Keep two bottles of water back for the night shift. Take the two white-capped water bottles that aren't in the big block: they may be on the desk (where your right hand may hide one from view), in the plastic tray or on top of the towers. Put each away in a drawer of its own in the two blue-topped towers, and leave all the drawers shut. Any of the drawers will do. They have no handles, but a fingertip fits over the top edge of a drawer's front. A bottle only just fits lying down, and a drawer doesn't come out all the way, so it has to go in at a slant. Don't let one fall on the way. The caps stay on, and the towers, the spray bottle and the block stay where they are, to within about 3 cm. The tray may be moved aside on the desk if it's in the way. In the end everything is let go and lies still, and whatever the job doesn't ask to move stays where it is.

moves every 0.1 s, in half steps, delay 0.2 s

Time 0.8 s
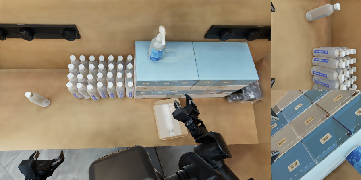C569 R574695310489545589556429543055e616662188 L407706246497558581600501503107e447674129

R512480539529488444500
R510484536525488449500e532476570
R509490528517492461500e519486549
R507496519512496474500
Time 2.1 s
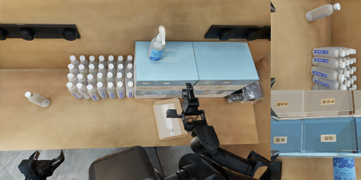C569 R579687324498517599499401517055e630653211 L407706246497558581600501503107e447674129

R499500512
R501502511
R501504511
R501506511
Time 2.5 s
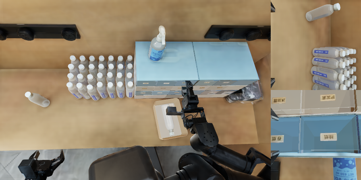C569 R579686327497516599499401516055e630654214 L407706246497558581600501503107e447674129

R501506498493500502500e497504489
R502508486487498502500e497494474
R501508461478488504500
R502508444472480504500
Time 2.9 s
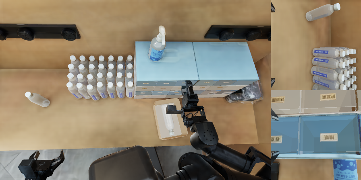C569 R579687328497519598499402519055e629653213 L407706246497558581600501503107e447674129

R511510426469478506500
R512510416468474509500
R515510406468474509500
R518510401470476510500
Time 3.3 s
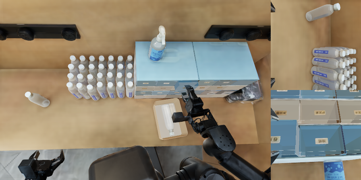C569 R577687317479535591500407536056e627643196 L407706246497558581600501503107e447674129

R519512397474478509500e451428423
R520512395476480510500e451434438
R519512397477486508500
R518514401479488506500
